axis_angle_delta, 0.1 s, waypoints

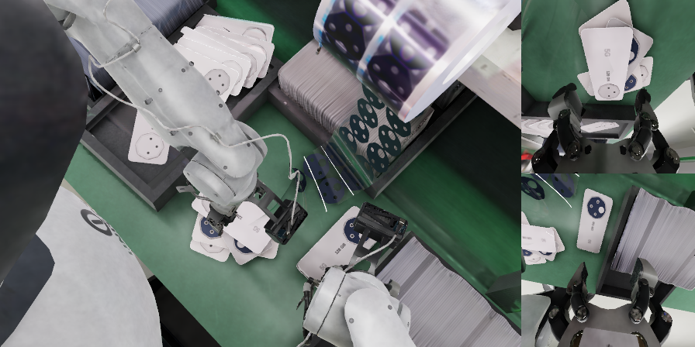R 336 -224 144, 34 4 -94, 30 -95 7, 81. L 296 23 61, 0 0 -100, -99 -15 0, 90. Camera 159 -178 965, 23 22 -95, 70 -71 0

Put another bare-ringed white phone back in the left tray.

right position: 0.1 0.0 0.0; rotation: -0.19 0.89 -0.41 0.7; gripper: 8.2
left position: 0.0 0.0 -1.0; rotation: 1.00 -0.04 0.05 0.4; gripper: 9.0
